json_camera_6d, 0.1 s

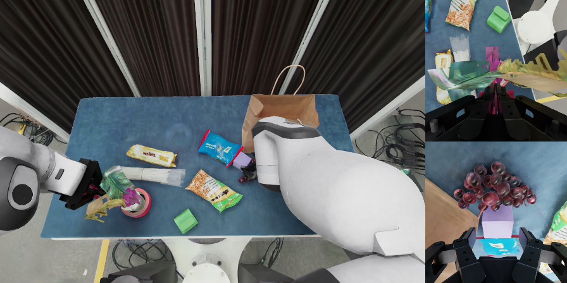R 134 72 831, -40 5 91, -62 72 -32, 62. L -302 132 616, 24 42 88, -27 89 -36, 2. Camera 869, -1 -41 -91
{"right": {"position": [0.134, 0.072, 0.831], "rotation": [0.669, 0.697, 0.258, -0.623, 0.716, -0.316], "gripper": 0.062}, "left": {"position": [-0.302, 0.132, 0.616], "rotation": [0.934, 0.152, -0.324, -0.270, 0.893, -0.359], "gripper": 0.002}}

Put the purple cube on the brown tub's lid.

{"right": {"position": [0.134, 0.072, 0.831], "rotation": [0.669, 0.697, 0.258, -0.623, 0.716, -0.316], "gripper": 0.062}, "left": {"position": [-0.322, 0.127, 0.627], "rotation": [0.940, 0.153, -0.306, -0.270, 0.881, -0.388], "gripper": 0.000}}
